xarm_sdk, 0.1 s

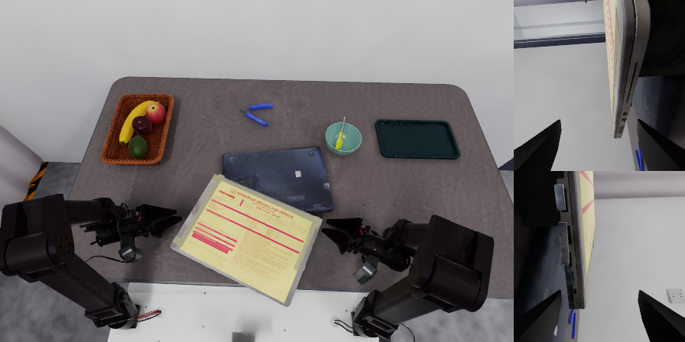R 219 -214 113, 41 91 -2, 5 0 100, 59. L 238 192 115, 28 -96 1, 7 1 -100, 59. Camera -32 -40 849, 49 2 -87, 3 -100 -1
right.set_servo_cartesian([219.2, -213.7, 113.1, 91.2, -2.5, 155.4])
right.set_gripper_position(552)
left.set_servo_cartesian([237.5, 191.9, 115.2, -89.3, 3.9, -163.5])
left.set_gripper_position(543)

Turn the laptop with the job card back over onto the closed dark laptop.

right.set_servo_cartesian([216.9, -220.5, 102.6, 94.4, 0.1, 154.9])
right.set_gripper_position(561)
left.set_servo_cartesian([234.5, 198.8, 102.3, -93.3, 2.6, -163.7])
left.set_gripper_position(552)
